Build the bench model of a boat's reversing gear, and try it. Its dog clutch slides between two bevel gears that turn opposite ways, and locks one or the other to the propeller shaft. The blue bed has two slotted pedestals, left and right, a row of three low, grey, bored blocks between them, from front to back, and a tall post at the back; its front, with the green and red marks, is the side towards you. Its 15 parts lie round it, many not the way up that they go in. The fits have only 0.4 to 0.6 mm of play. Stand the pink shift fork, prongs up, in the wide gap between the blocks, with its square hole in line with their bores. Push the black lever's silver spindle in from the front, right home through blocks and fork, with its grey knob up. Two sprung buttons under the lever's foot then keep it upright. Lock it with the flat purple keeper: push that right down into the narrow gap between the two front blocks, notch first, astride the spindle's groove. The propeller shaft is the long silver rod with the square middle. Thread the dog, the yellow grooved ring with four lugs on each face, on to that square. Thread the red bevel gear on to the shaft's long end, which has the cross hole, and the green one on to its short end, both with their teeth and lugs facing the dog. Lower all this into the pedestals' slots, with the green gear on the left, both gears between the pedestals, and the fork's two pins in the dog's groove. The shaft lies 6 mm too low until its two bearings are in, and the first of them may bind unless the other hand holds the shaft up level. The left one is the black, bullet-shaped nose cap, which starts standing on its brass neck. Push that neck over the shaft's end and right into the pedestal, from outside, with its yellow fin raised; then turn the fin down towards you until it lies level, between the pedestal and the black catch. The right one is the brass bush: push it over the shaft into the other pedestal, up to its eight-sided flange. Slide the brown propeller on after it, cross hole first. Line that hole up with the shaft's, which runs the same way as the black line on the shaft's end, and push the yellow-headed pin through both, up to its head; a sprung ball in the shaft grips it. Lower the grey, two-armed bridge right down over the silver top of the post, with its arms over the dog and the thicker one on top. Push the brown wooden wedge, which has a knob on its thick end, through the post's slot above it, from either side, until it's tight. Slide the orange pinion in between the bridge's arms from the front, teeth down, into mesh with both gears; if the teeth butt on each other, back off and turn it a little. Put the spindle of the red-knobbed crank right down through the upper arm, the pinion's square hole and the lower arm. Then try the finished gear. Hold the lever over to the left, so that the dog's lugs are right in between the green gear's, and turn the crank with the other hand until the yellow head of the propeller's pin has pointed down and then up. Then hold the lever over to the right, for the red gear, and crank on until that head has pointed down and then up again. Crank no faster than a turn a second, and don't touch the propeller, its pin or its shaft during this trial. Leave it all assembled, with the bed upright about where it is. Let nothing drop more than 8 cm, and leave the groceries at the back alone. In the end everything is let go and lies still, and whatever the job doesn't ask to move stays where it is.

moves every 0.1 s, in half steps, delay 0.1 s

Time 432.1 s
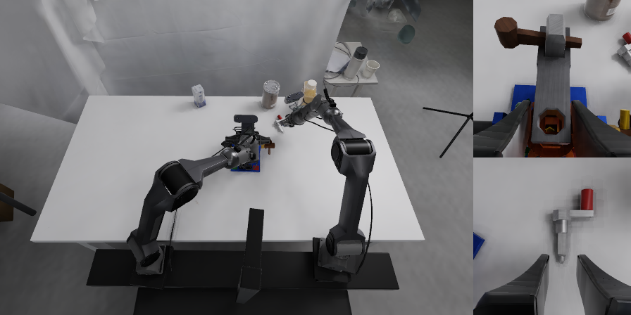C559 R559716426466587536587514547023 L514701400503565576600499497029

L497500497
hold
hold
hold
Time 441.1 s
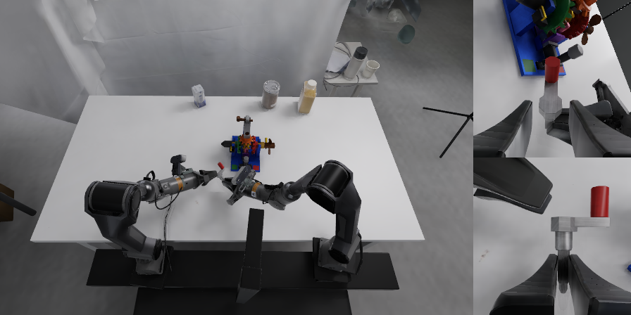C559 R493719357423545545555509583009 L483709360576542549561427468027

R503508488
R506506493
R504504494
R505504496
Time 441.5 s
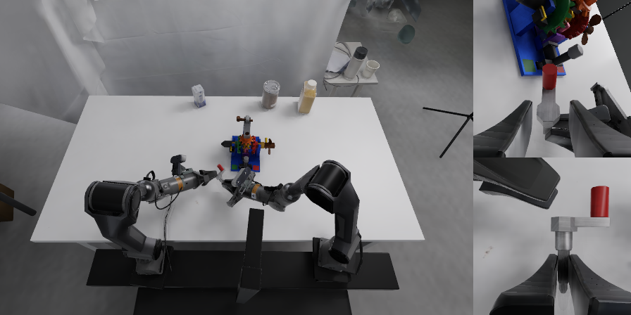C559 R493720356423545545554509584009 L483709360576542549561427468027

R505504496
R505504496
R505504496
hold
hold
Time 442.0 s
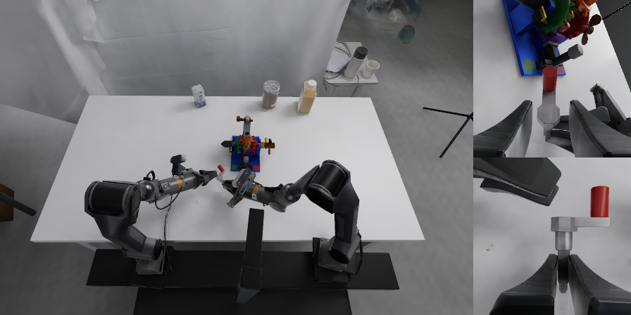C559 R494720356423545545554510584009 L483709360576542549561427468027

hold
hold
L509500511
L521500521504500498500
L531506530
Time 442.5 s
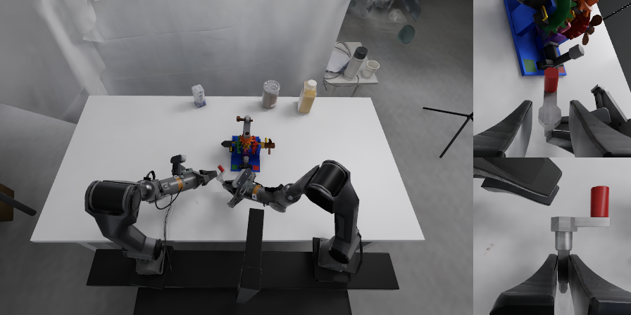C559 R494720356422545545554510584009 L483709361576542549561427469027

L533508533
L528506527
L523504522
L522504519
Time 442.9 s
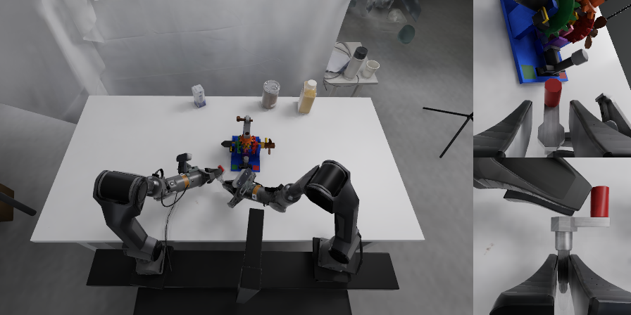C559 R494720356422545545554510584009 L488712364576542550561427469027

L522504519
L518500516
L516498515
L517498512
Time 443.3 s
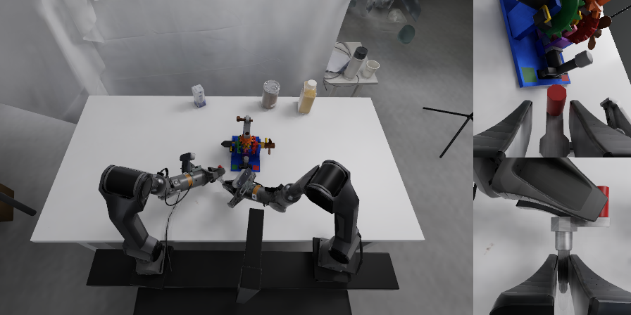C559 R494720356422545545554509584009 L490714366576542550561427469027

L511498506503504501500
L509498500
L506496499
L506496499
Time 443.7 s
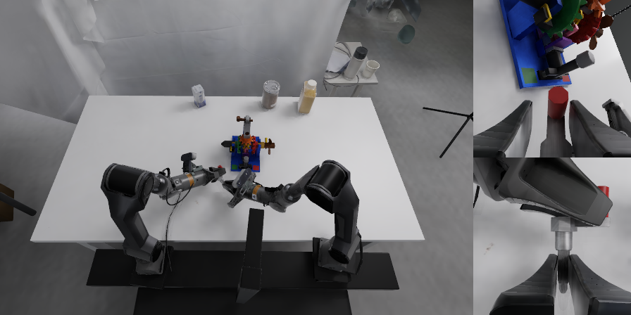C559 R494720356422545545554509584009 L490714366576542550561427469027

L507494501
L507496501
L506496499
L504496500
L505496502
L503496503
L503496501
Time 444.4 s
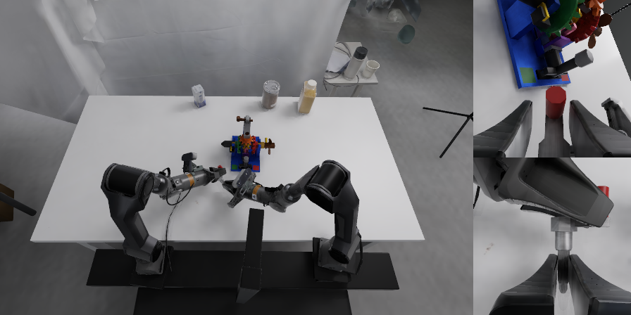C559 R494720356422545545554509584009 L491714366576542549561428467027

hold
hold
L500498500500500500473
L500498500500500500473
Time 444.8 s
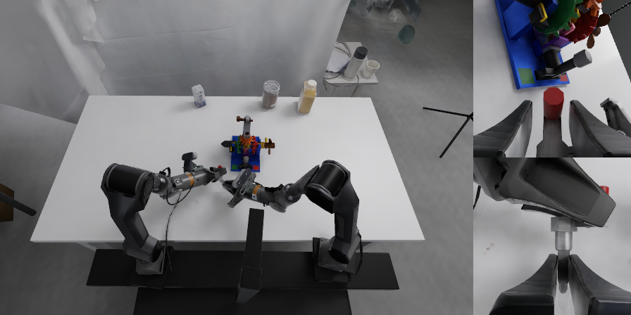C559 R494720356422545545554509584009 L491714366576542549561428467020

L500500500500500500488
L500500500500500500488
L500498500500500500488
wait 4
R500500500500500500514
R500500500500500500509
R500500500500500500505
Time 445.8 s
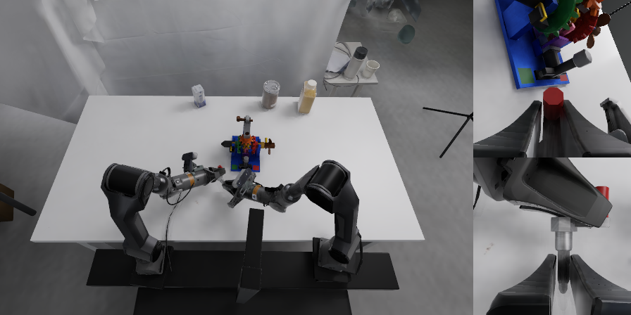C559 R494720356422545545554509584015 L491714366577542549561428467013

hold
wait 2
R513488500
R524476500503502501500
R541470490499504503500
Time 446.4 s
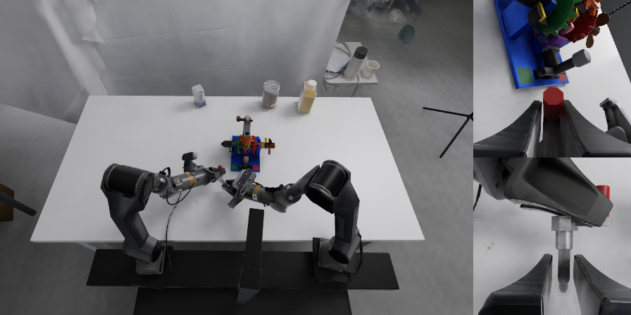C559 R494720355422545544553509584018 L491714366577542549561428467013

R555470486496506502500
R560470505490516507500 L505498511503502505490
R555470529484524512500 L509496520504502514490
R557470551477532517500 L514488540509502524490
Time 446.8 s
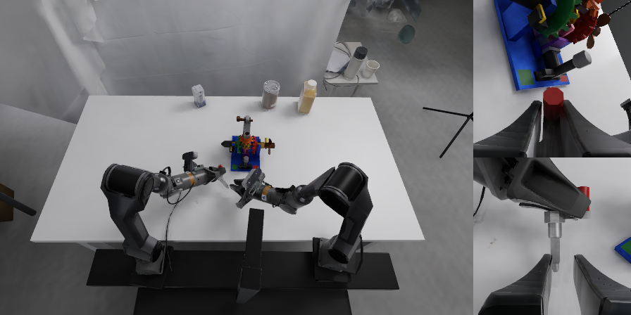C559 R502715354424544547557512581018 L492713367576543549562429466013

R558472559474534521500 L519484555513502534490
R560472558475536522509 L518474567517498536490
R561472556475536522509 L517466569517494536490
R544480539483526516505 L509476549513494527490
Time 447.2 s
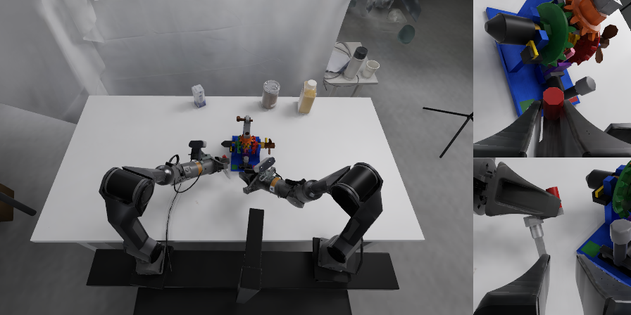C559 R512710365429542557570531564026 L496708378567552554574446460013

R545480536485524516500 L508468545511492524490
R551478538485526516500 L507460549512488525490
R546480534485524516500 L508462545512488521490
R551480534484524518500 L508454545512486521490
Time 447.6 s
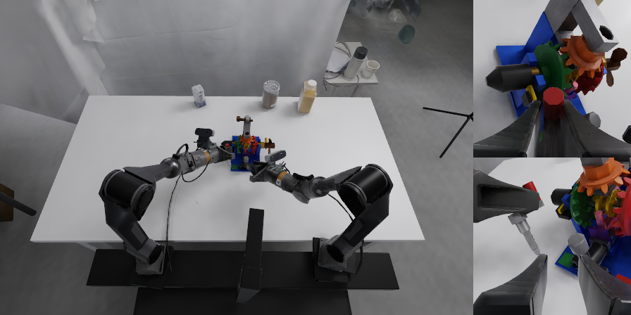C559 R519707371434540564575543550026 L498702386557556561582460460013

R556478536484526518500 L508448547512484521490
R549480530487524515500 L509452542510486517490
R541484523489520514500 L508446541512484516490
R538486520492518510500 L509442540511482519490
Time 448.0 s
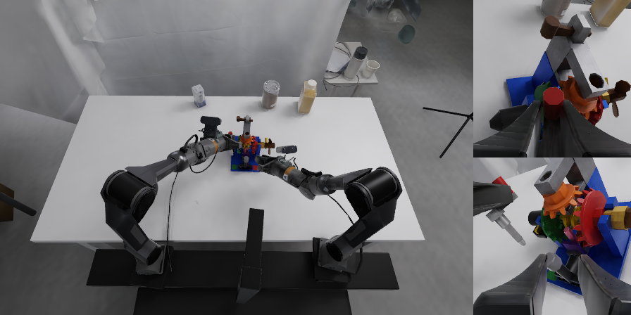C559 R526704376439539569576552538026 L500694393547556568588470464013

R529488515493514508500 L509452533509484516490
R519492509495508504500 L510454531508480516490
R511496504 L514454531506476517490
R505496502 L509468524505480515490
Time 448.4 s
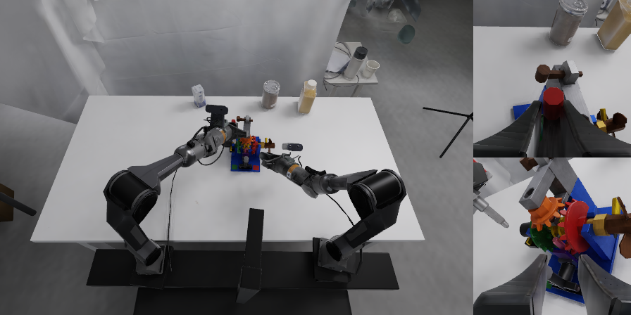C559 R529703378441539571576557532026 L502683398536554576593479470013

R504494500 L512468521505480515490
R504494500 L515472519505478515490
R504494500 L515478517504480514490
R504498500 L517488514504480514490
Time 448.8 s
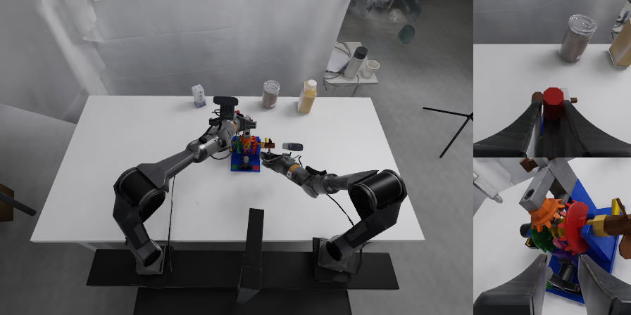C559 R530702378442539571576557531026 L507674402523553582597487481013

L519496513502482514490
L518502511502482514490
L516502510504486514490
L508504507502488510490
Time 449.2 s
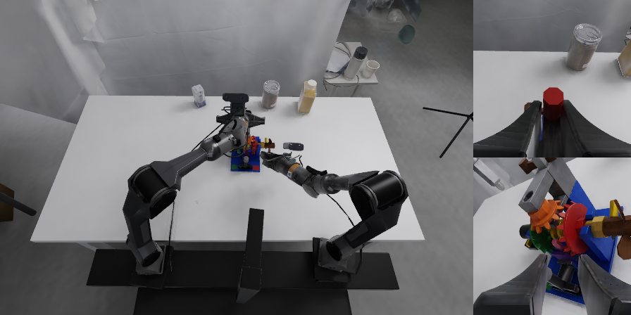C559 R530702378442539571576557531026 L510672403514552584599492488013

L508508507502490510490
L508512507502492510490
L511512506502492510490
L511514506502492510490
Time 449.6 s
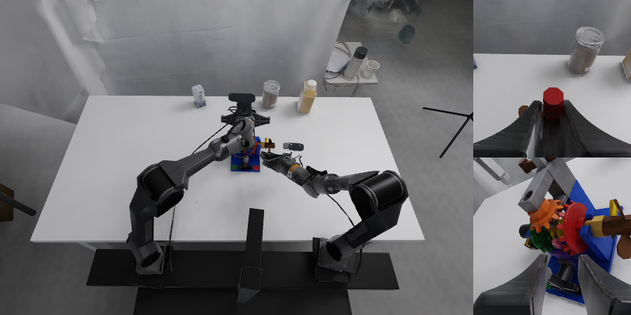C559 R530702378442539571576557531026 L513672403509551585600495492013

L508512507503492507490
L503510505503494505490
L498508505501496506490
L495506504
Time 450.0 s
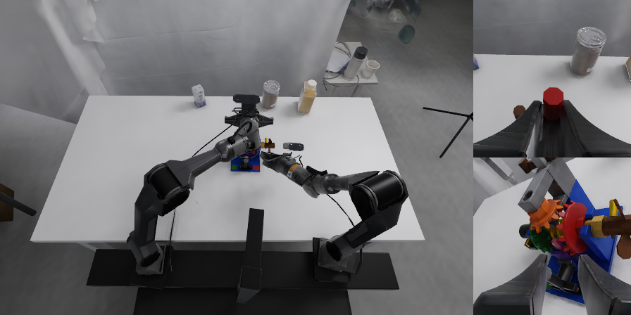C559 R530702378442539571576557531026 L515673404506551586600497495013

L495508504
L495510504
L497508503
L497504503
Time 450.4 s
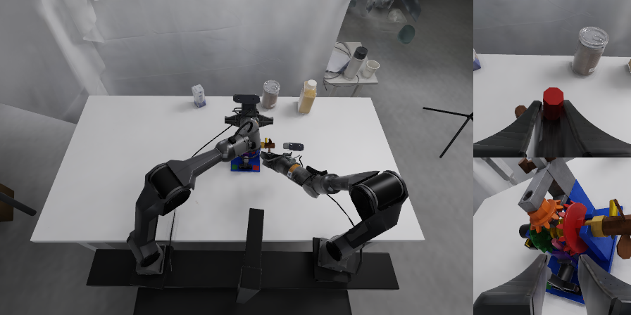C559 R530702378442539571576557531026 L515674404505551586600498496013

hold
hold
hold
hold
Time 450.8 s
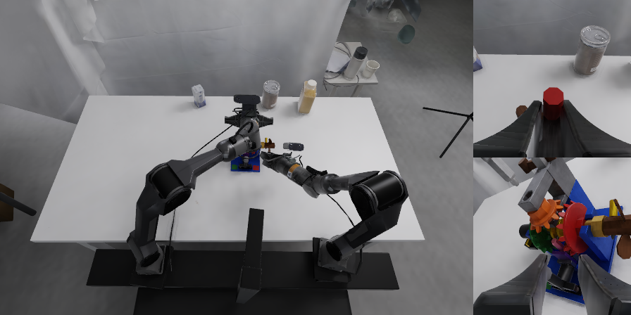C559 R530702378442539571576557531026 L514674404504551586600499496013

hold
L500502500
L500506500
L500510500
L499516498
L499520498497498499490
L499524498
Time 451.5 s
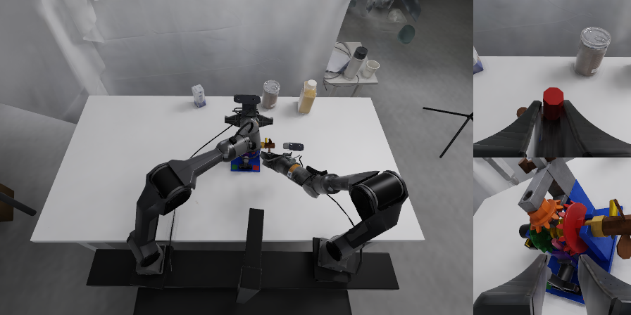C559 R530702378442539571576557531026 L514674405504550586600500496013

L499526498
L501526497
L501526497
L500526496
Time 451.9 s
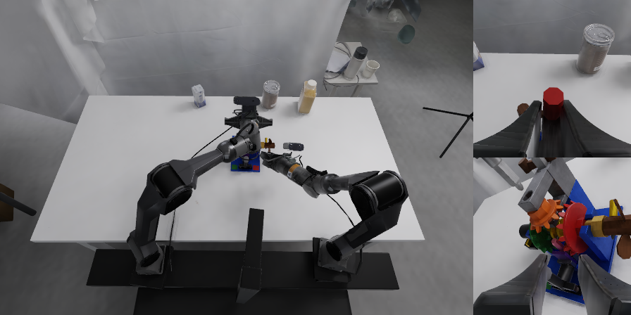C559 R530702378442539571576557531026 L514676405503551586600500497013

L501524497
L503520497
L505516497
L505514497
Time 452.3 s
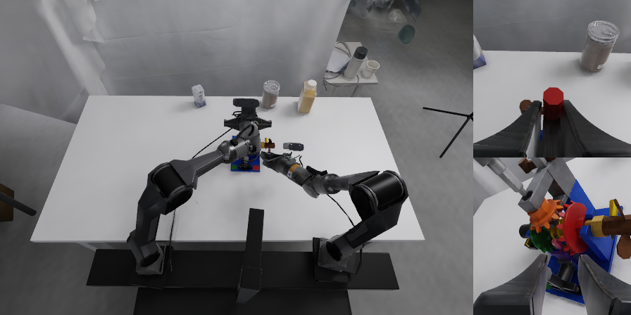C559 R530702378442539571576557531026 L513678405501551586600500498013

L505512497
L505512497
L505512496
L505510496
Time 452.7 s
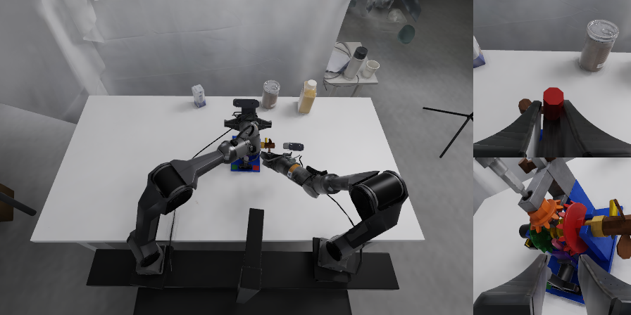C559 R530702378442539571576557531026 L513679404502551586600500498013

L504506498
hold
hold
hold
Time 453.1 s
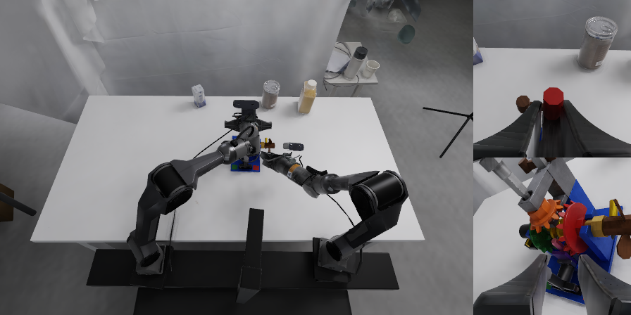C559 R530702378442539571576557531026 L514680404503551586600500497013

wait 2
L500502500
L500506500502500499490
L500512500
L500516500
L500516500
L500518500
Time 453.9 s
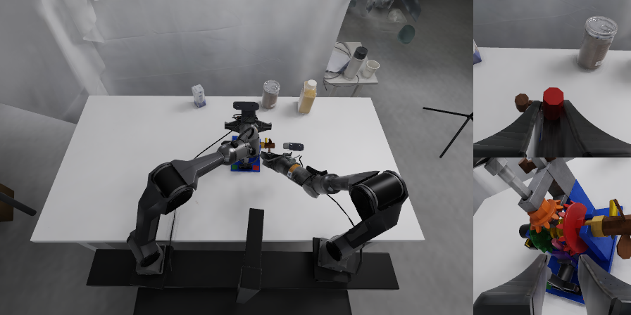C559 R530702378442539571576557531026 L514681404503551586600499497013

L498520501
L498518501
L498516501
L498516501
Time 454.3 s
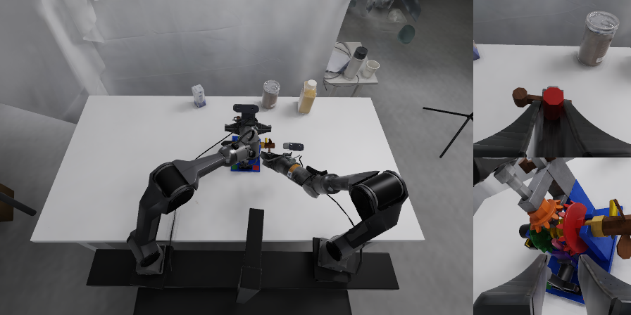C559 R530702378442539571576557531026 L514684404503551586600499497013

L498518501
L498512501
L498514501
L498512501
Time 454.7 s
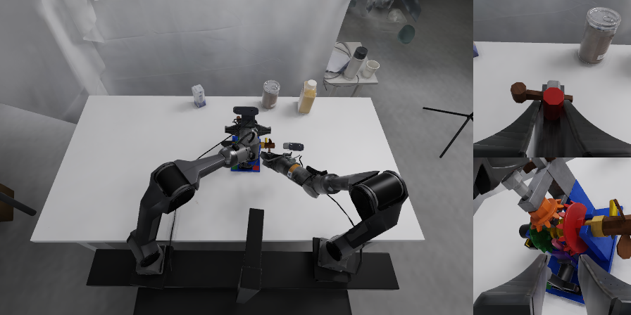C559 R530702378442539571576557531026 L514687404503551586600499497013

L497514499
L497516499
L498518501
L498522501
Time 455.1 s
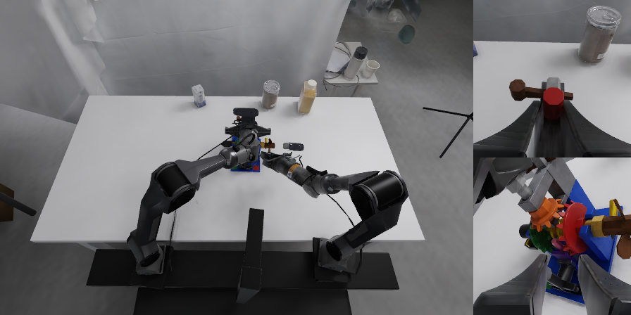C559 R530702378442539571576557531026 L514688404503550587600499497013

L497528499
L500500500500500500490
hold
hold
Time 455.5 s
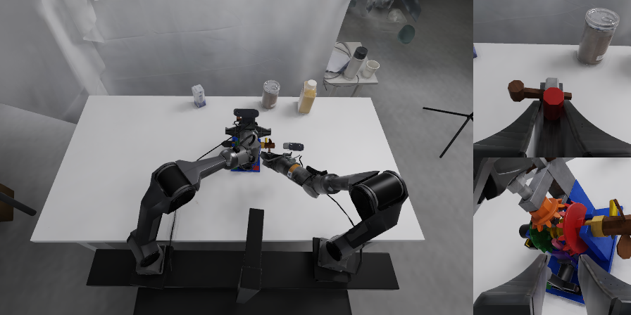C559 R530702378442539571576557531026 L514688404504549587600499497013

hold
L496504502497498499509
L493508503
L495510503496498500500
L495510503
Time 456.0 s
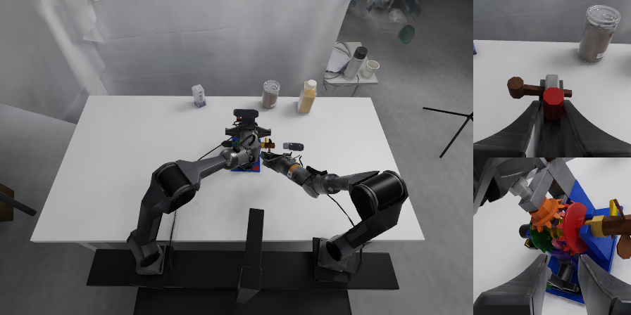C559 R530702378442539571576557531026 L514689404503550587600498497013

L496512502
L497512503
L496514502
L496514502
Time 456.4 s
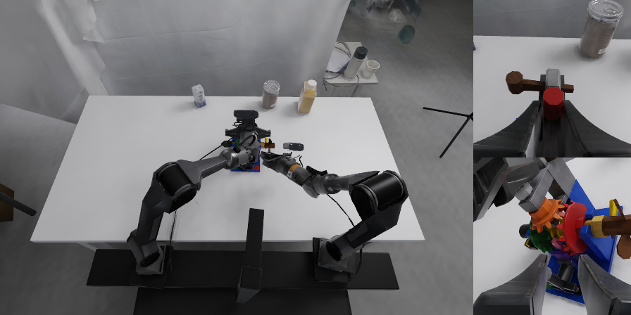C559 R530702378442539571576557531026 L514691404503551586600499497013

L496518500498498501500
L495524498
L495524498496498502500
L495528498495498503500
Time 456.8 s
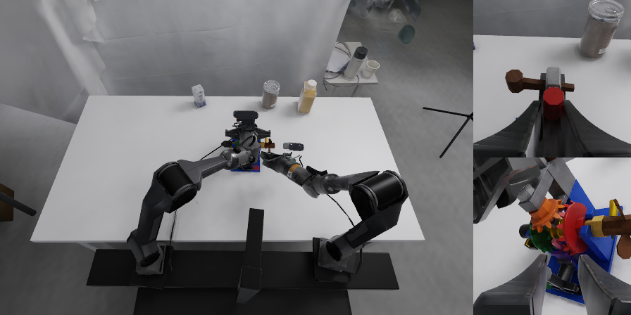C559 R530702378442539571576557531026 L514691404503551586600498497013

L494532496493498503500
L494534496493498503500
L495540494492498502500
L495546494490498502500
L494548492490498502500
L494552492488498503500
L494554492488498503500
L494554492488498503500
L494552492488498503500
L495546494490498502500
L495540494491498504500
L495540494493498503500
L494536496493498503500
L495530498495498503500
L495524498
L495524498
L496520500496498502500
L496514500
L496508502500498500500
L496510502
L496506502
L495502503
L496502502
L496502502
L496502502
L497502503
L497502503
L496502502
L496502502
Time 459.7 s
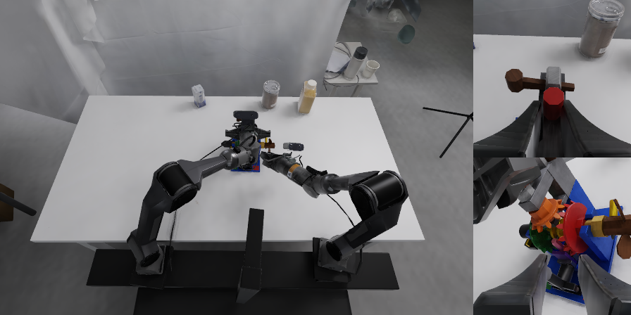C559 R530702378442539571576557531026 L514692404503551586600498497013

hold
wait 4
L498502501500500500490
L496502502
L496502502500498500514
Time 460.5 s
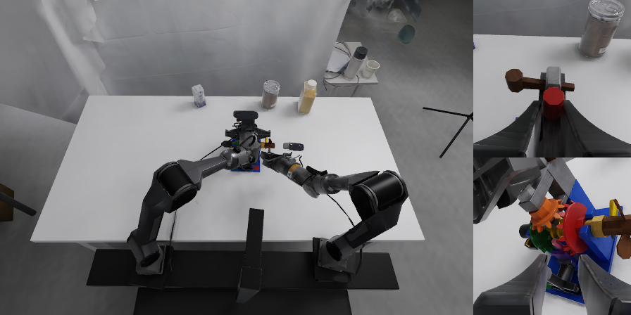C559 R530702378442539571576557531026 L514692404503551586600498497013

L496502500500498500509
L496500500500498500505
L503496497
L503496497
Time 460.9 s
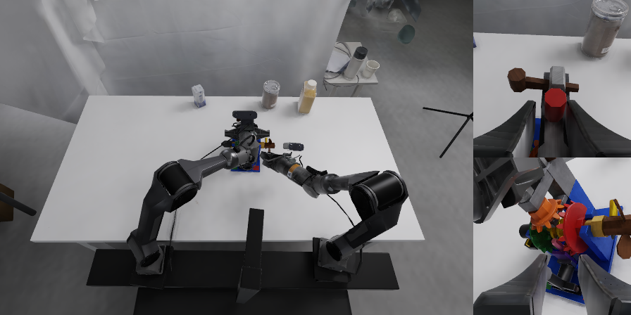C559 R530702378442539571576557531026 L514692405503552586600498498022

L503496497
L503496497
L502498481498502501500
L504500465496502502500
R491500500504500498506 L500488458495502503500
R482500499505500497506 L497472460495502504500
R471500498511504495500 L487464482492500506500
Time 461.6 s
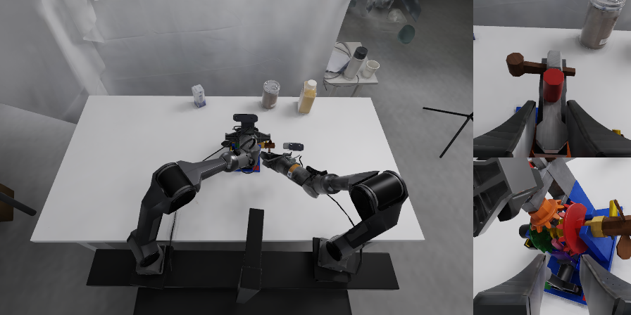C559 R529702378442539572577556532031 L514692400503554584600498497022

R462500500515506493500 L481464502486502509500
R463504502516508488500 L482470513482504508500
R467504504517510485500 L483470515479506507500
R469502505518512483500 L487472510478510506505
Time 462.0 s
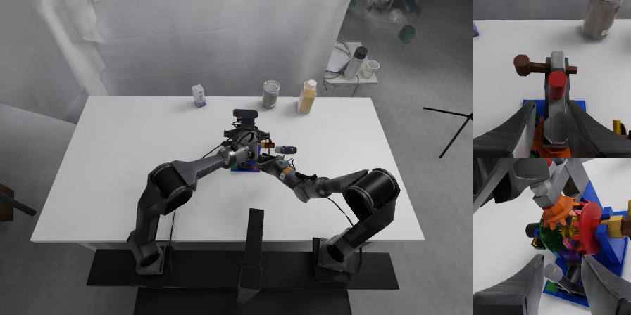C559 R524702377445536575580550534032 L513690399503561579600502495022

R471502504519514480500 L493472503478512506505
R473504504516514477500 L498474501478516504500
R475506503515516475500 L499472498478520504500
R478510501512516473500 L504474498478524501500
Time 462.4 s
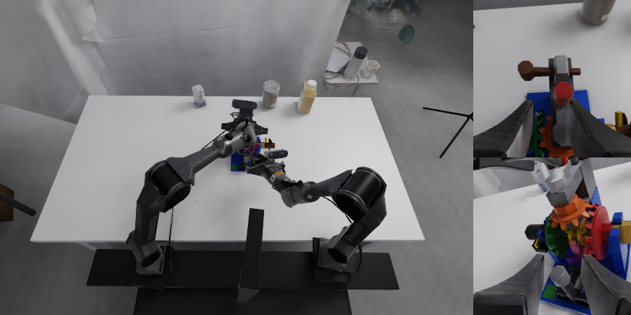C559 R519703377454534582587537533032 L511687400505572569599504488026

R481512498511518471500 L505476497478526501500
R484518494508518470500 L508476498482530499500
R484522494505518469500 L507478501484532499500
R491518495503514479500 L506486504488522499500
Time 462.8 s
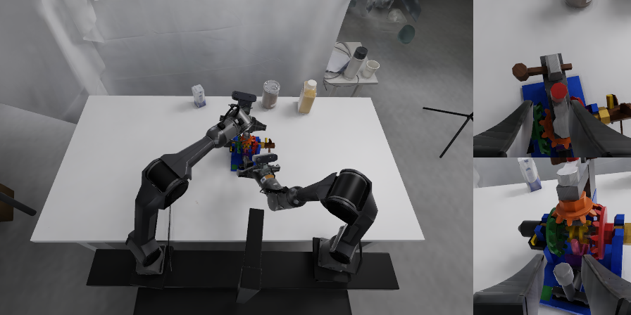C559 R516705376468536588595518526032 L512684400516580557596502471026

R496518495500512480500 L506490504493516499500
R496520495499512483500 L506494504497510497500
R496520495498512481500 L504494505497510499500
R495520494499510483500 L504492505499510498500
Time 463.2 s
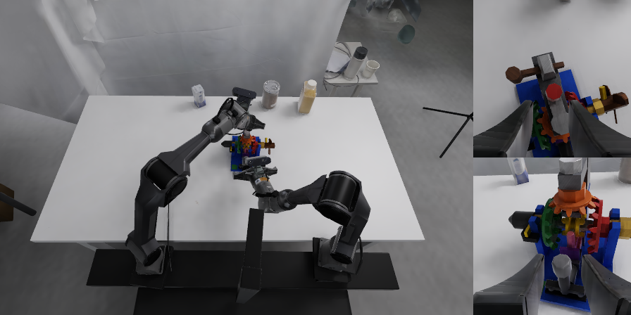C559 R515707375477539589597510521032 L512683400520582553594500465026

R497520493499510483500 L503492505500506500500
R497520493498510486500 L503494505
R497518495499508487500 L503494503
R498512496498504492500 L503494503
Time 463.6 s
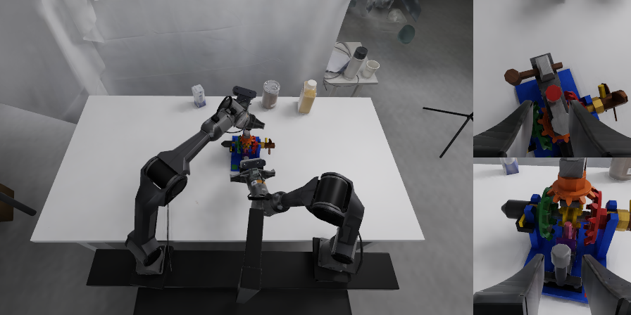C559 R515710374484541590599502516032 L512683400521583552593500462026

R499508498 L503494503
R497506499 L502496504
R496504500
R496504500
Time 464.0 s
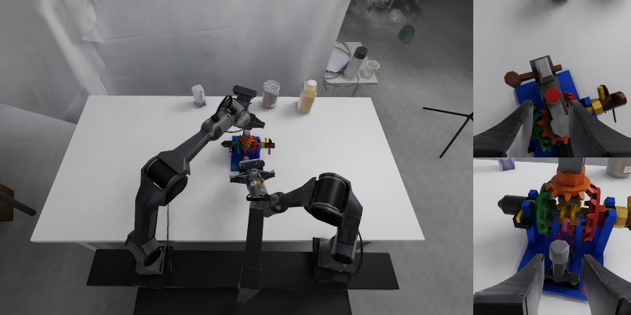C559 R515711373486542590599500515032 L513682401522582552593500462026

R496504500
R497504499
hold
hold
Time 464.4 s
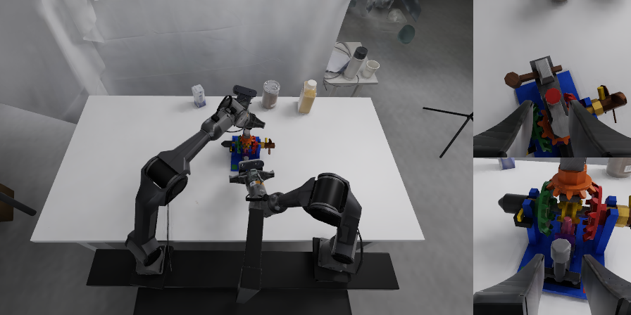C559 R515711373487542590599499515032 L513682401522582552593500462026

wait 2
R497508512 L506506508501500497500
R493514523496500502500 L508514518503502497500
R494512520 L509512516
R495512522 L510512517505502497500
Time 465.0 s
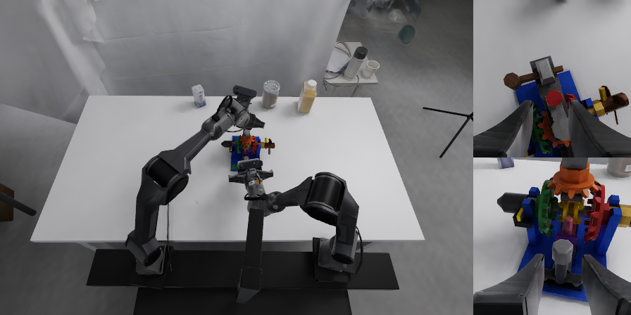C559 R514712375487542590599499515032 L513684402522583552593499462026

R494512520 L512512516505502497500
R492514521 L512514516
R494512520 L511514515
R493510519 L509512516
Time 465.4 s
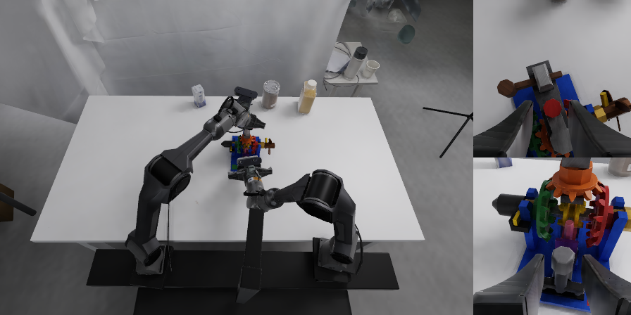C559 R514714379487543590599499514032 L514687404522582552592499461026

R495510518 L508510516
R495508513 L507504515
R497504508501498502500 L503500507
R499500503502500499500 L501500502502500499500
